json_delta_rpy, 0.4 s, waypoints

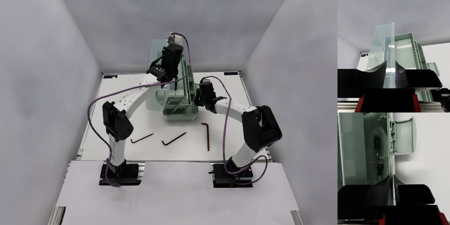R 412 -137 97, 74 16 -66, 0 -97 -24, 10. L 502 41 342, 96 7 -26, 1 -97 -23, 26. Camera -119 23 854, 51 2 -86, 0 -100 -2

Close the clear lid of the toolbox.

{"right": {"position": {"x": 0.1, "y": -0.1, "z": 0.0}, "rotation": {"roll": -0.3, "pitch": -0.2, "yaw": -0.2}, "grip": 0.00}, "left": {"position": {"x": -5.3, "y": -4.7, "z": -0.6}, "rotation": {"roll": 1.9, "pitch": 0.5, "yaw": 0.5}, "grip": 0.15}}
